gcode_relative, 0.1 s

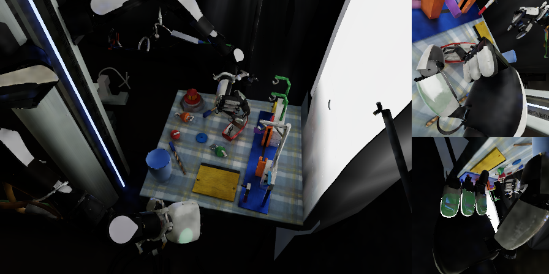R 350 -300 113, -34 83 -45, -92 -18 36, 65, tips 47 123 71, 58 37 85, 27 85 -4, 45 78 -12, 57 81 -32. L 501 115 61, 51 -28 -81, -44 -90 4, 25, tips 37 -98 72, 40 -51 79, 18 -76 6, 34 -76 -8, 48 -75 -21. Camera 505 -573 815, -13 59 -79, 98 21 0

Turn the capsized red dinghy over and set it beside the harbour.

T1 G91 G1 X0.0 Y0.0 Z0.0 A0.0 B0.0 C0.0 S70.8
T2 G91 G1 X2.6 Y-1.4 Z-0.9 A0.1 B-0.9 C-1.0 S10.1
